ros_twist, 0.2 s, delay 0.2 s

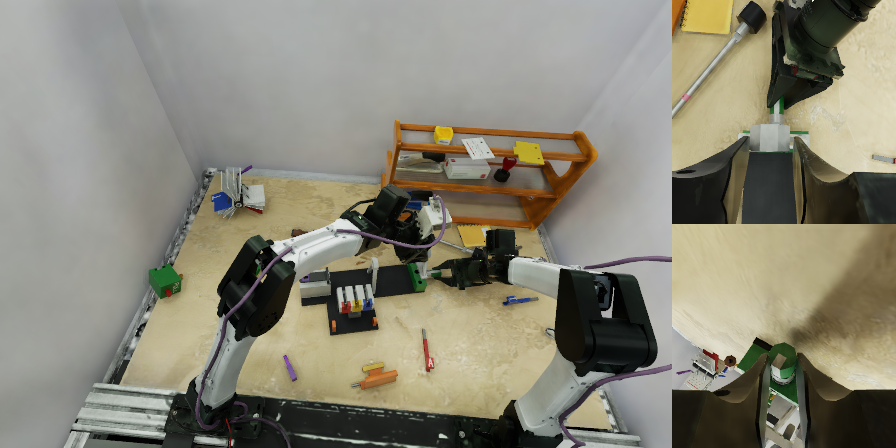R 392 -212 26, 43 36 -83, -85 -17 -51, 21. L 381 -138 144, 18 -85 -50, -98 -21 0, 34. Camera -83 53 819, 62 4 -79, 8 -100 2

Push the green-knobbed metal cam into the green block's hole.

right_twist: {linear: {x: 0.000, y: 0.002, z: 0.001}, angular: {x: 0.00, y: 0.00, z: 0.00}}
right_gripper: {position: 0.005}
left_twist: {linear: {x: 0.000, y: 0.000, z: 0.000}, angular: {x: 0.00, y: 0.00, z: 0.00}}
left_gripper: {position: 0.016}
